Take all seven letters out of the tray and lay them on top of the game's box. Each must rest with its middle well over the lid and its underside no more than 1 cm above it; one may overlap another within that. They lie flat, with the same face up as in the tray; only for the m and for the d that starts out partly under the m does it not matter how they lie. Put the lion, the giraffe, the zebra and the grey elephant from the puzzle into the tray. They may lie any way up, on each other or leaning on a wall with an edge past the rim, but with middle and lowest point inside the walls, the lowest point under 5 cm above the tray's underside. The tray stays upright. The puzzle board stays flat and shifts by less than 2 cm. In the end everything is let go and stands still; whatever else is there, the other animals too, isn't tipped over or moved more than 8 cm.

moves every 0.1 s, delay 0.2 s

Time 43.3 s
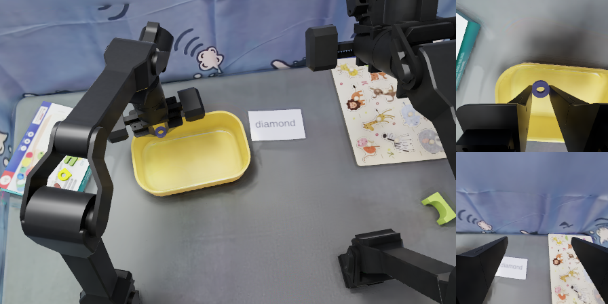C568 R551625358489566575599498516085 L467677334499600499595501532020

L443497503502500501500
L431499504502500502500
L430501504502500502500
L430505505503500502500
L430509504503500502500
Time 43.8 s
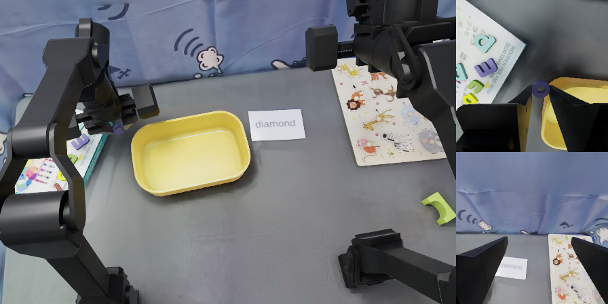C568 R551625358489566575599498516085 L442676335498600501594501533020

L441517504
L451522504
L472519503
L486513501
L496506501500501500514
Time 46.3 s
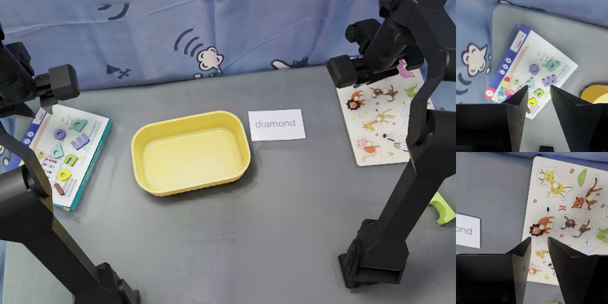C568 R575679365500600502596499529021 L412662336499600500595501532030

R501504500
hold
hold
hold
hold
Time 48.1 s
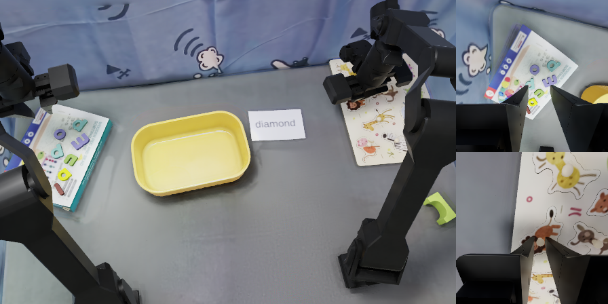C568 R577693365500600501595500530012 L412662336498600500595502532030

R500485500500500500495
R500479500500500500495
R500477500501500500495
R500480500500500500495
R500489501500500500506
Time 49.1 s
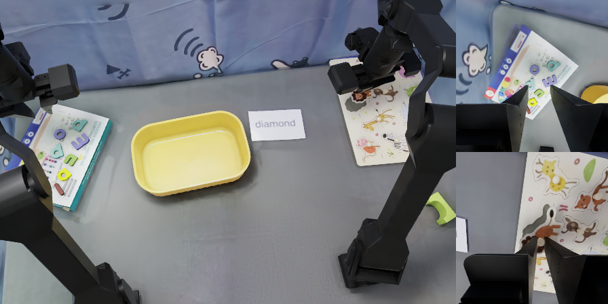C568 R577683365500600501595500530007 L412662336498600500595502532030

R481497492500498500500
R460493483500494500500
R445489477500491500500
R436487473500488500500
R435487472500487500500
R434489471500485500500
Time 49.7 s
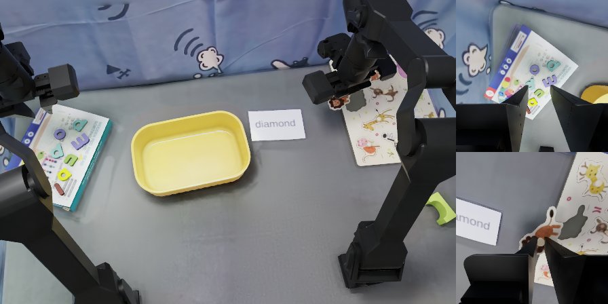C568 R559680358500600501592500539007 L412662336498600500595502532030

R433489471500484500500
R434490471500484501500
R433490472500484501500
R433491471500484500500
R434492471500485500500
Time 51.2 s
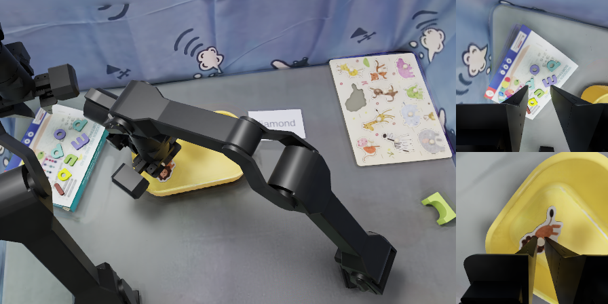C568 R466686318500600501558499581007 L412662336498600500595502532030

R500506500500500501514
R500502500500500501513
R500500500500500500509
hold
hold
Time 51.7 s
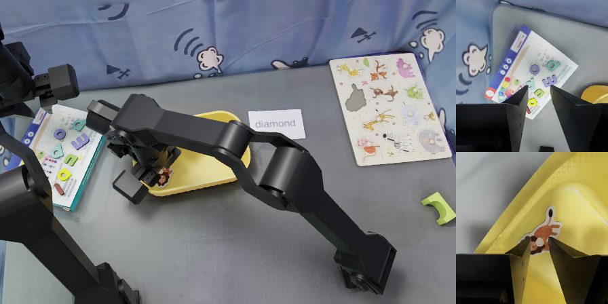C568 R465693318500600501558499581021 L412662336498600500595502532030

hold
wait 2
R502490501
R504481501
R523468506
R540461510500501501500
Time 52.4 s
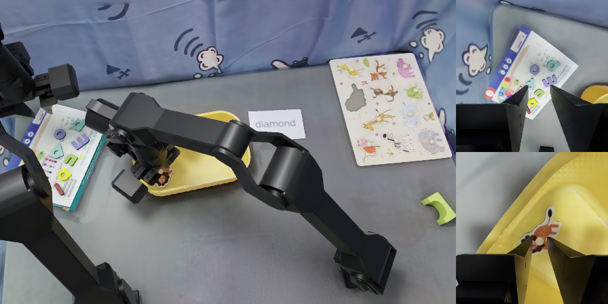C568 R465691318500600501558499581019 L412662336498600500595502532030

R557469515500504500500
R564479517500506499500
R568490518500508499500
R568494518500509499500
R569498518500510500500
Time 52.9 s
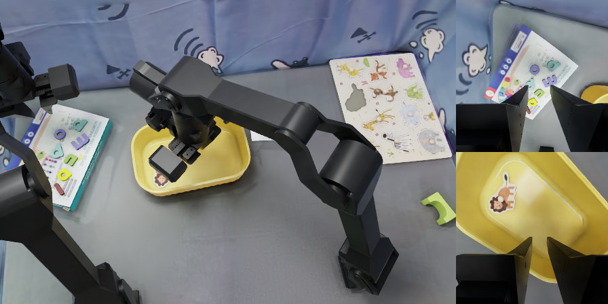C568 R488676324500600501563500577019 L412662336498600500595502532030

R569500519500510500500
R569503519500510500500
R569504519500511499500
R569506518500511499500
R569507518501511500500
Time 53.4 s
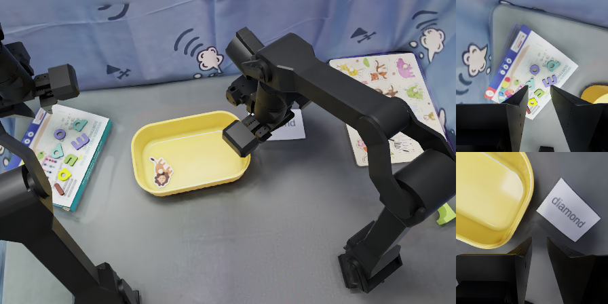C568 R523675334500600501576500565019 L412662336498600500595502532030

R569509518500509500500
R569510519500509499500
R569511518500508499500
R568513518500507499500
R566514518500505499500
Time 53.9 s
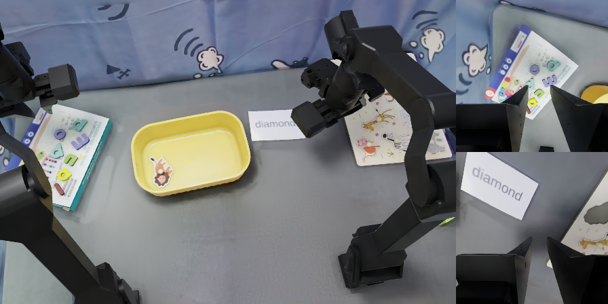C568 R557679343500600501586500551019 L412662336498600500595502532030

R564514518
R547511513
R531507508
R513503503
R504502501
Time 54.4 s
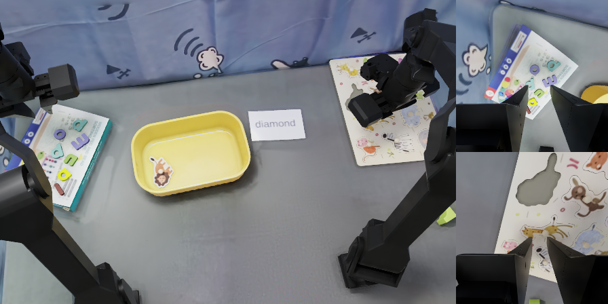C568 R586685351500600500589500546019 L412662336498600500595502532030

hold
hold
hold
hold
R500506500
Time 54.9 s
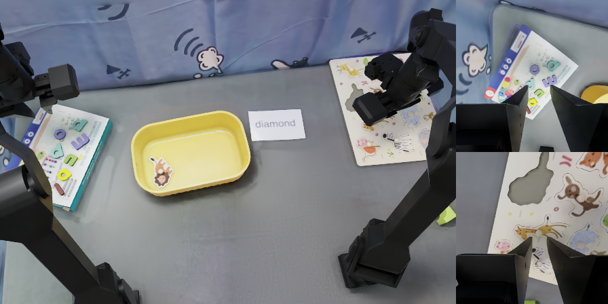C568 R588686351500600500589500546019 L412662336498600500595502532030

R500512501500501500500
R500517500
R500517499
R500512499
R501509500
R501505500500500500495
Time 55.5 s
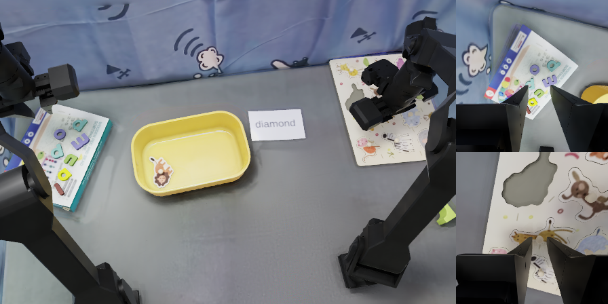C568 R588692351500600500589500546019 L412662336498600500595502532030

R500502500500500500495
R499500500500500500492
R500499499
R500496499500500500495
R500493500500500500495
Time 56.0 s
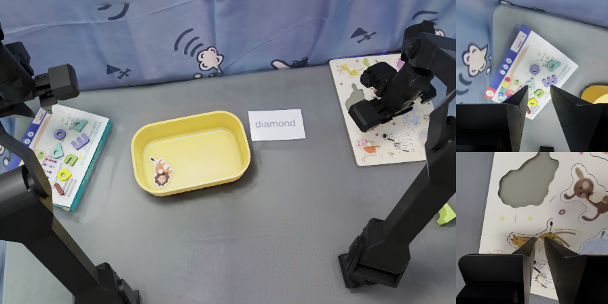C568 R588693351500600501589500546010 L412662336498600500595502532030

R500485500500500500495
R500479500500500500495
R500478500500500500495
R500481499500501500495
R500489500500500500506
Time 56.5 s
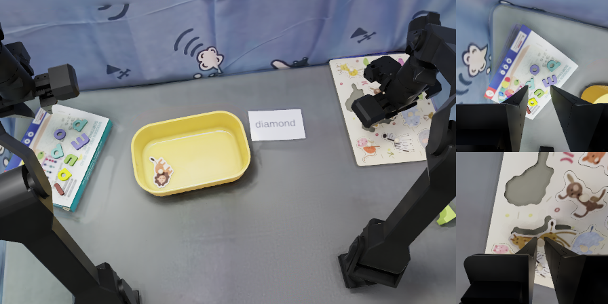C568 R588687351500600500589500546007 L412662336498600500595502532030

R500496500
hold
hold
hold
R490498497
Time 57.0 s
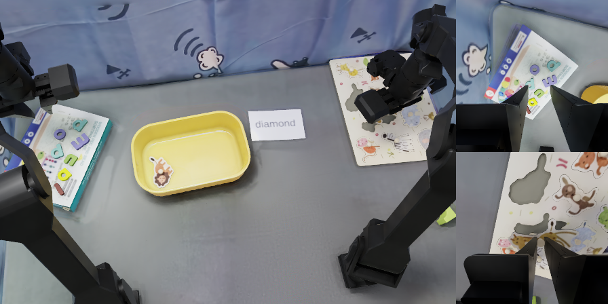C568 R588683351500600500589500546007 L412662336498600500595502532030

R480496493500501500500
R458491486500503501500
R442487481500505501500
R432487477499506501500
R431487476499506501500
R431487476499507501500
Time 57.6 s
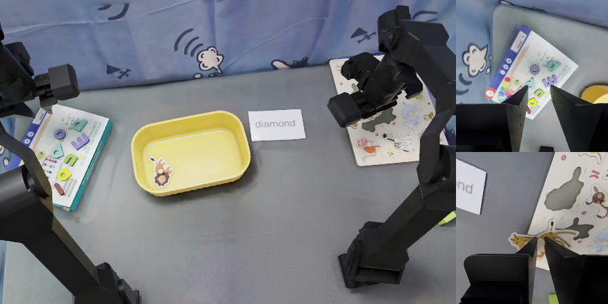C568 R570679346500600501591500542007 L412662336498600500595502532030

R431488476500507500500
R430489475500507500500
R430490476500507501500
R431493477499507501500
R431496477499506501500
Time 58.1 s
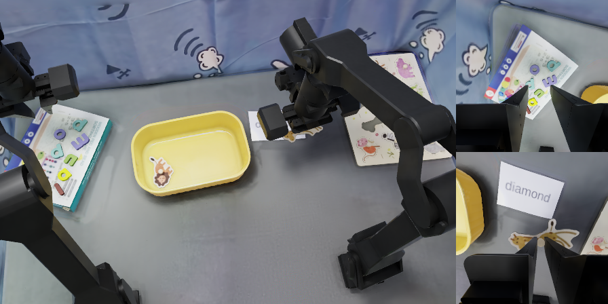C568 R535673334500600501595499532007 L412662336498600500595502532030

R430501476499504500500
R430506477500504500500
R435520479
R439531480500501501500
R459540487
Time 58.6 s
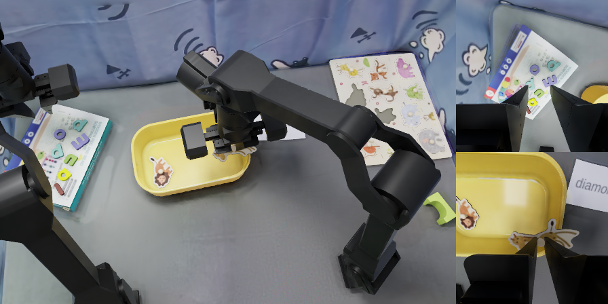C568 R497676321501600501597499523007 L412662336498600500595502532030

R475542493
R491531498
R497518499
R500506500500500500514
R501502500499500499513
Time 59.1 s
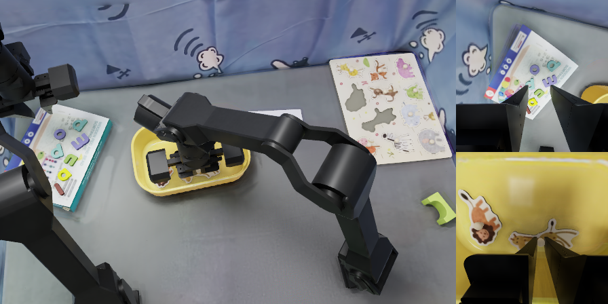C568 R485692318500600501597500524007 L412662336498600500595502532030

R500500500500500500509
hold
hold
hold
hold
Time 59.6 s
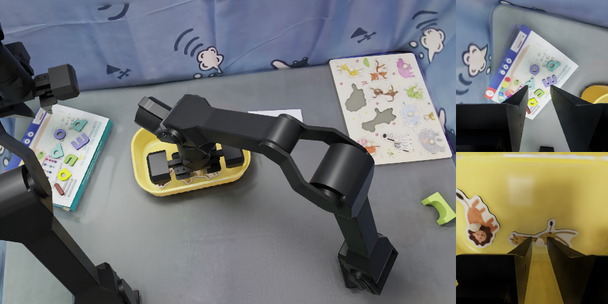C568 R485693318500600501597499523019 L412662336498600500595502532030

R502490501
R505480501
R522467504
R539460507
R556468510500497499500
R564479511500496499500
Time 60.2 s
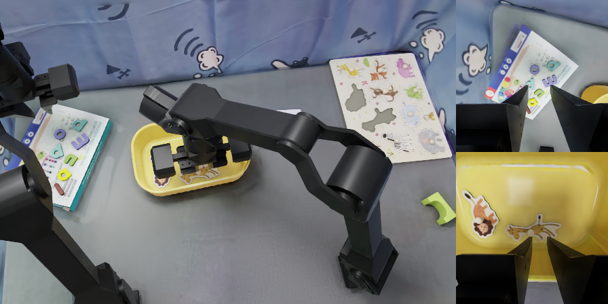C568 R491683319500600501597500523019 L412662336498600500595502532030

R569490512501495499500
R570494513501495500500
R571499512500494499500
R570501513500493499500
R571505513501494499500
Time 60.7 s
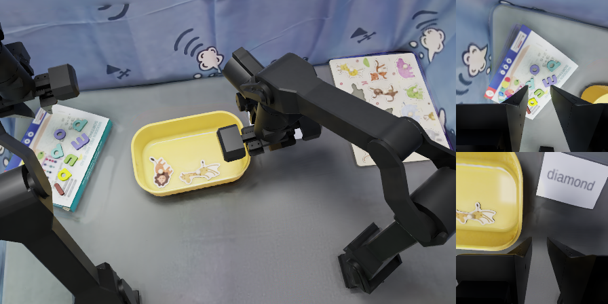C568 R523674325500600500595500530019 L412662336498600500595502532030

R571506513501494500500
R570508513501494499500
R570510512501494499500
R569512513501494499500
R570513513500495499500
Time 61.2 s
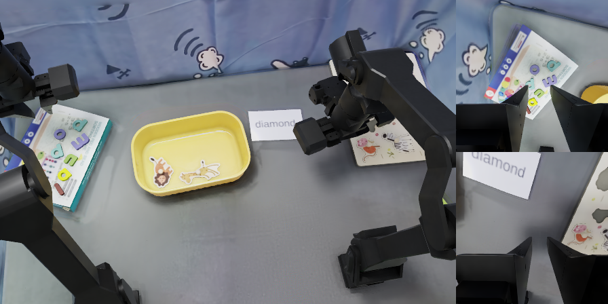C568 R558677331500600500592500540019 L412662336498600500595502532030

R568515512500496499500
R566515512
R548512509
R532508507
R514504503
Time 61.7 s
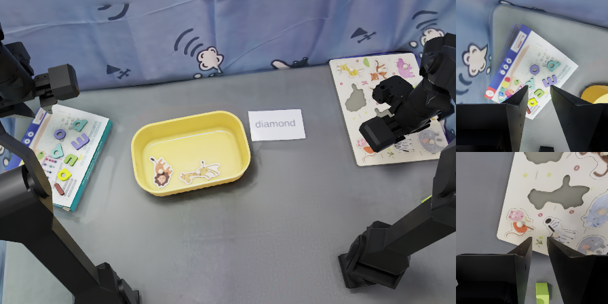C568 R593685337500600500589500545019 L412662336498600500595502532030

R504502502
hold
hold
hold
hold
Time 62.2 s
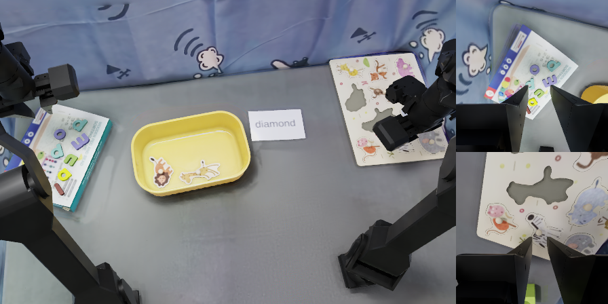C568 R596686338500600500589500546019 L412662336498600500595502532030

R501506500
R500513500
R500516500
R499515501
R499512500
R500508500
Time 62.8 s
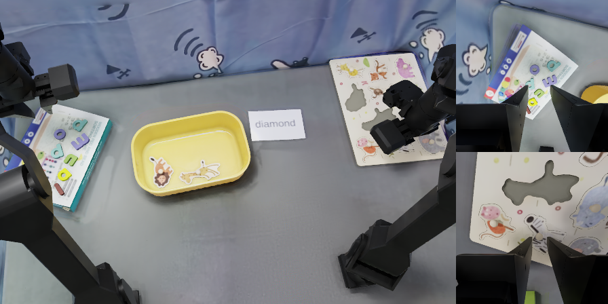C568 R597691338500600500589500545019 L412662336498600500595502532030

R500504500500500500495
R500502500500500500495
R500500499500500500492
hold
R500496500500500500495
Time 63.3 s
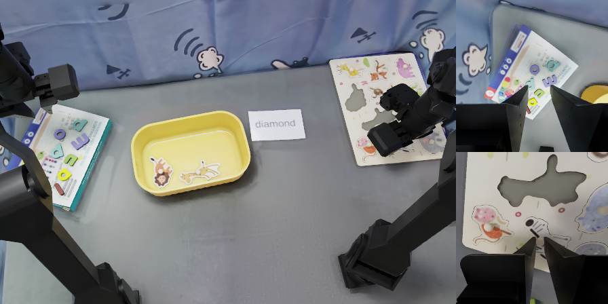C568 R596693338500600500589500546011 L412662336498600500595502532030

R499493500500500500495
R500485500500500500495
R500479499500500500495
R500478500500500500495
R500480501500500500495
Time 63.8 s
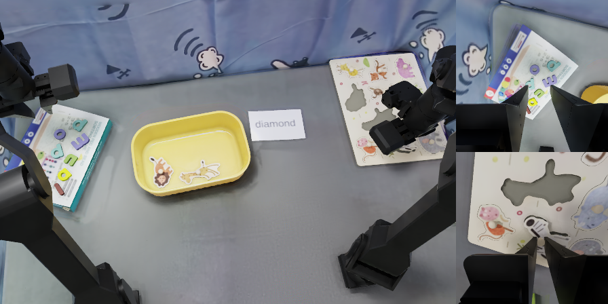C568 R596689338500600501589500546008 L412662336498600500595502532030

R500489501500500500506
R501496500
hold
hold
hold
